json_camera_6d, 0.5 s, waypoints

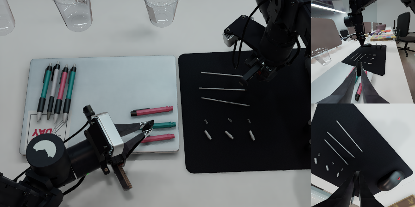R 219 -58 895, -2 43 90, 72 -62 31, 9. L -22 48 804, 88 -41 25, 47 84 -27, 12. Camera 849, -2 -44 -90
{"right": {"position": [0.219, -0.058, 0.895], "rotation": [-0.690, -0.657, 0.304, 0.724, -0.617, 0.310], "gripper": 0.009}, "left": {"position": [-0.022, 0.048, 0.804], "rotation": [0.096, -0.357, -0.929, 0.473, 0.838, -0.273], "gripper": 0.012}}

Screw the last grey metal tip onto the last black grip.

{"right": {"position": [0.147, -0.039, 0.836], "rotation": [-0.946, 0.199, -0.256, -0.285, -0.887, 0.364], "gripper": 0.000}, "left": {"position": [-0.022, 0.048, 0.804], "rotation": [0.096, -0.356, -0.930, 0.474, 0.837, -0.272], "gripper": 0.000}}
